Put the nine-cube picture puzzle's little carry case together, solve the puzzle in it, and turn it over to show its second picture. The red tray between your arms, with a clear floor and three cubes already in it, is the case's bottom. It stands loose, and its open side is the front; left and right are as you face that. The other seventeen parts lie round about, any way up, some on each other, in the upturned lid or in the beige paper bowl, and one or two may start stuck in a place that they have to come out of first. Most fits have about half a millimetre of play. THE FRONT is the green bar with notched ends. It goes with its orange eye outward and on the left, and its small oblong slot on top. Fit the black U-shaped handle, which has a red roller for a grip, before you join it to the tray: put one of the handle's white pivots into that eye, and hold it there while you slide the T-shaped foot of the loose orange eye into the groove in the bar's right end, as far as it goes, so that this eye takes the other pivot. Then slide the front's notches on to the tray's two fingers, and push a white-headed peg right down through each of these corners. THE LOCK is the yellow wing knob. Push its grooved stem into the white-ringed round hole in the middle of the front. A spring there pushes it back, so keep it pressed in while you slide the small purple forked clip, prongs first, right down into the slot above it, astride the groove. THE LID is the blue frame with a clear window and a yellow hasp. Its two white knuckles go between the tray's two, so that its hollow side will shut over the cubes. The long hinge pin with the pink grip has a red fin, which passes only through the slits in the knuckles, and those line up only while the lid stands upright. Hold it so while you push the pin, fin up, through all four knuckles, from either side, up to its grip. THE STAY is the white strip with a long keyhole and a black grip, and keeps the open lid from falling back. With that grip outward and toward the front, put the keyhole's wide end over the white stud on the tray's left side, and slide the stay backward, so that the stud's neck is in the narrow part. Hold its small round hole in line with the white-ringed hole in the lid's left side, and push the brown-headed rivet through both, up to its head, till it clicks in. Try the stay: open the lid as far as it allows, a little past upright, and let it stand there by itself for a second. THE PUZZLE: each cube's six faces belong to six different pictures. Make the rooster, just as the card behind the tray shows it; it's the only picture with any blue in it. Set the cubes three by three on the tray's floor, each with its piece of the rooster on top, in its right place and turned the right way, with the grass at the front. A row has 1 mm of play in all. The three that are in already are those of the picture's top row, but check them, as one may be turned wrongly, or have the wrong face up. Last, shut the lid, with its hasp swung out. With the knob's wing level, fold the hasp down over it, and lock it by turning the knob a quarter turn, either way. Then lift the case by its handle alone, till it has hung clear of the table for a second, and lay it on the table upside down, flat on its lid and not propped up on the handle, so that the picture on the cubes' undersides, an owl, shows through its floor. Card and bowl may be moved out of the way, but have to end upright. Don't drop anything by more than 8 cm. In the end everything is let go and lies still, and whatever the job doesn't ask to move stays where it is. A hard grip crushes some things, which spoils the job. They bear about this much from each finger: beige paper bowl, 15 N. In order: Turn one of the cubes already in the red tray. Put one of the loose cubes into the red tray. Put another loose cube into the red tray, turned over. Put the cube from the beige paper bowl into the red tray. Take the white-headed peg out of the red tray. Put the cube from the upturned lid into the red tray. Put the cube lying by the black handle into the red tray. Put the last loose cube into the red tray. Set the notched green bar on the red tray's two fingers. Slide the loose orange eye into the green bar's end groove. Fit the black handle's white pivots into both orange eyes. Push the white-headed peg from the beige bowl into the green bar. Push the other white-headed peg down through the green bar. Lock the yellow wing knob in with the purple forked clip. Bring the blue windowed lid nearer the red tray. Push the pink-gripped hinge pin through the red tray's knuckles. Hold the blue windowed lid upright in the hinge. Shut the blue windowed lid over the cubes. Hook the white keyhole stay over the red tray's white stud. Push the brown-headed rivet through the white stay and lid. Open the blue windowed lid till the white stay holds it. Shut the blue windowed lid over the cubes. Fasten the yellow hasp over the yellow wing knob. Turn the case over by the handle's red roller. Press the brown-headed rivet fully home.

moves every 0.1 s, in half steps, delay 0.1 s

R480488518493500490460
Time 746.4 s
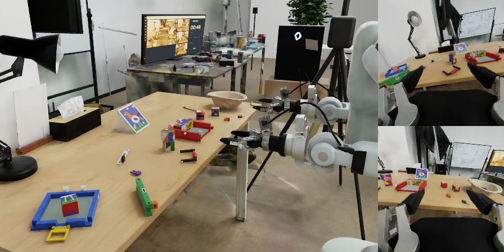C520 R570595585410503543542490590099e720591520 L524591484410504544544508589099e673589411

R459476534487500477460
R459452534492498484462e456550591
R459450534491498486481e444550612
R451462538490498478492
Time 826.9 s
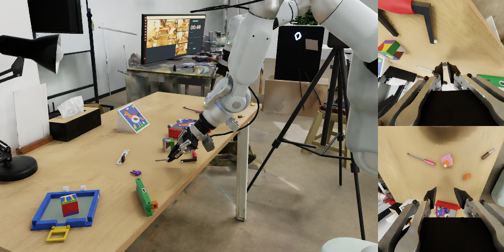C520 R530589615471596505587528459046e640489613 L483616492432573509517527405011e551476457

L500524500
L500526500e483524486
L500514500500500500514e485516483
L501506497501498497510
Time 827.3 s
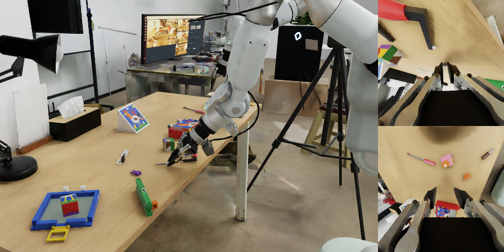C520 R530589615471596505587528459046e640489613 L483621492433573509516527405012e549479456

L500500500500500500507
hold
hold
hold
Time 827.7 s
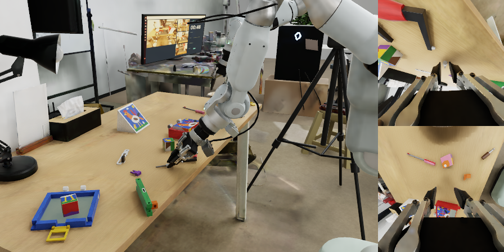C520 R530589615471596505587528459046e640489613 L483621492432573509517527405019e549479455

L516478492499500498540
L530454484499500498540
L500454467498496496533
L468472451496494495514
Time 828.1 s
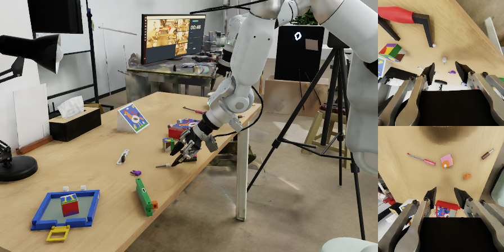C520 R530589615471596505587528459046e640489613 L486616490434574509517526405054e552475453

L445474442495494498505e505488454
L459480459e500494456
L457482460498494496500
L455484455496494495500
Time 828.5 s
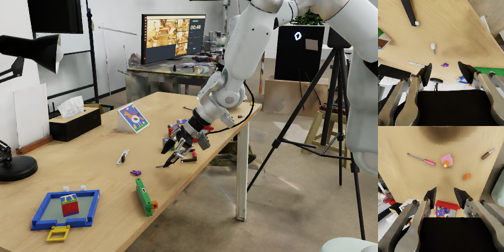C520 R530589615471596505587528459046e640489613 L479612481437578505521523405063e553472445

L438474443495492498500
L457484460e498504461
L455484459497496499500e495508456
L453488456497496495500
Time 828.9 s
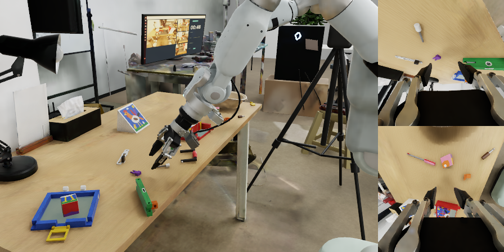C520 R530589615471596505587528459046e640489613 L469609472439579500524519405063e553472441

L443484447494494496500
L457486458496494500500
L459492459497496499500e492516464
L454496448496494495500e488522455
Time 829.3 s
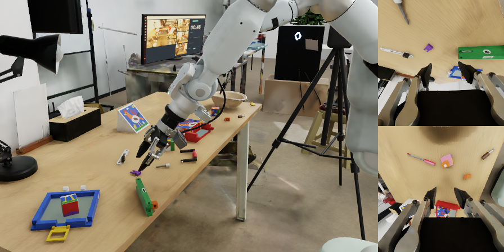C520 R530589615471596505587528459046e640489613 L461608463441581496527515405063e552474437

L443490443496492495500
L456490467
L457492460497496499500
L454498448496494495500e486528474
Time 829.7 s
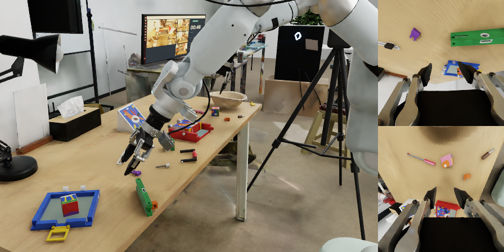C520 R530589615471596505587528459046e640489613 L452607455444583493530512405063e550478432

L443496438494492496500e484534470
L458496462
L459496464497496499500
L454500453496496495500
